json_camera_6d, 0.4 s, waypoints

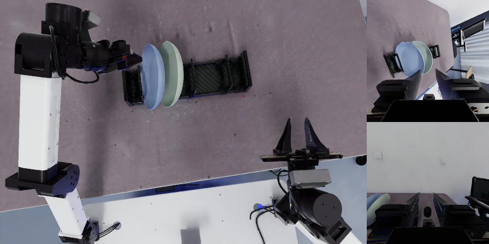R 256 1 638, -5 -100 3, 100 -5 -2, 35. L -120 -146 681, 66 -8 75, 75 0 -66, 36. Camera 929, 0 -15 -99
{"right": {"position": [0.256, 0.001, 0.638], "rotation": [-0.026, -0.033, -0.999, 0.998, -0.051, -0.025], "gripper": 0.035}, "left": {"position": [-0.120, -0.146, 0.681], "rotation": [-0.059, -0.997, -0.059, 0.749, -0.005, -0.663], "gripper": 0.036}}

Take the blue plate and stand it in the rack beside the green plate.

{"right": {"position": [0.256, 0.001, 0.638], "rotation": [-0.026, -0.033, -0.999, 0.998, -0.053, -0.025], "gripper": 0.036}, "left": {"position": [-0.121, -0.138, 0.680], "rotation": [-0.046, -0.999, -0.015, 0.751, -0.025, -0.660], "gripper": 0.036}}
